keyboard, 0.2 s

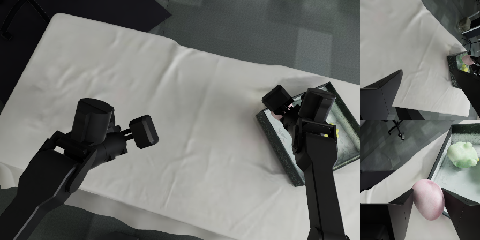R 308 698 278, 14 74 66, 70 40 -59, 41. L -104 598 173, 41 78 47, 84 -52 13, 86. Camera 844, 0 94 33, 100 0 0

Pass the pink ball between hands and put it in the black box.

R> d35 f12 s22 k8 e4 x41 L> d1 s1 x1
